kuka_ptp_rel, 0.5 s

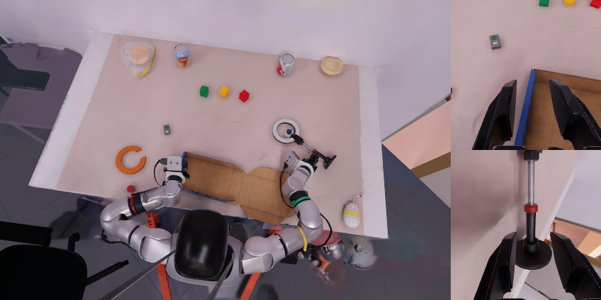R joints -61 -69 71 10 20 51 0, 388 -368 54, 70 -50 -52, 47 -22 85, 37. L joints -33 68 -40 -43 -93 14 71, 313 148 95, 86 5 -51, 6 -100 0, 35. Camera 2 -39 1057, 36 2 -93, 10 -99 2

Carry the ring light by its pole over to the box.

R: PTP_REL {A1 -1.55, A2 7.39, A3 1.66, A4 17.42, A5 -3.12, A6 -8.82, A7 2.98}
R: GRIP(37.4)
L: GRIP(35.0)
